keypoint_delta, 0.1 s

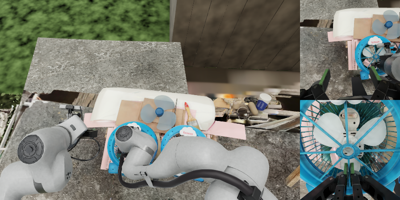R -106 1064 258, 0 100 0, 100 0 -1, 5. L -287 773 288, 3 88 47, 100 0 -6, 85. Camera 1209, 0 87 49, 100 0 0

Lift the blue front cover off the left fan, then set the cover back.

R501470499505501501496500501
